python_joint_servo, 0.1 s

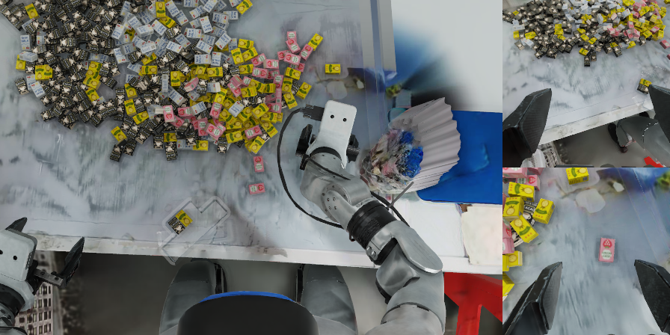R joints -37 -20 51 32 78 9 -47, 343 -134 42, 61 -19 -77, -28 -96 1, 63. L joints 19 19 56 -35 4 41 -81, 168 285 197, 76 -31 -58, -36 -93 2, 82. Camera 97 5 1076, 18 0 -98, -2 -100 0
right.servo_j([-0.648, -0.348, 0.890, 0.552, 1.358, 0.151, -0.823])
right.gripper.move(0.063)
left.servo_j([0.336, 0.326, 0.974, -0.613, 0.063, 0.713, -1.421])
left.gripper.move(0.082)

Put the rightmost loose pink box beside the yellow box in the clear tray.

right.servo_j([-0.646, -0.351, 0.882, 0.557, 1.363, 0.143, -0.818])
right.gripper.move(0.064)
